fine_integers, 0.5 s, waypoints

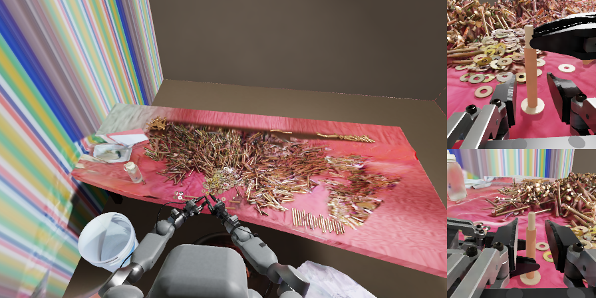R 631 90 82, 74 67 -6, 67 -74 0, 29. L 636 103 38, 77 -60 -21, -62 -79 0, 30. Camera -46 -31 1287, 65 4 -76, 10 -100 3
63063,9038,8159,-18493,-7113,-17418,2942,63635,10268,3843,20488,-7020,16574,2989

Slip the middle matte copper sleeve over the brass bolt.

59332,5533,10863,-18535,-7141,-17384,2969,59699,13477,7214,20556,-7038,16570,2966
